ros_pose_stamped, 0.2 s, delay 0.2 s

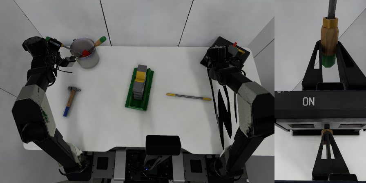R 463 -339 111, 63 -46 -63, -60 -80 -2, 0. L 501 446 212, 90 21 -38, -42 62 -66, 23. Camera 8 42 824, 39 3 -92, 3 -100 -2
right_pose: {position: {x: 0.4626, y: -0.3387, z: 0.1110}, orientation: {x: 0.854, y: -0.289, z: 0.413, w: 0.129}}
right_gripper: {position: 0.0000}
left_pose: {position: {x: 0.5009, y: 0.4463, z: 0.2118}, orientation: {x: -0.405, y: 0.727, z: -0.155, w: 0.533}}
left_gripper: {position: 0.0227}

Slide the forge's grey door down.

right_pose: {position: {x: 0.4608, y: -0.3387, z: 0.1010}, orientation: {x: 0.859, y: -0.287, z: 0.404, w: 0.131}}
left_pose: {position: {x: 0.5002, y: 0.4403, z: 0.1856}, orientation: {x: -0.407, y: 0.727, z: -0.155, w: 0.530}}
left_gripper: {position: 0.0000}
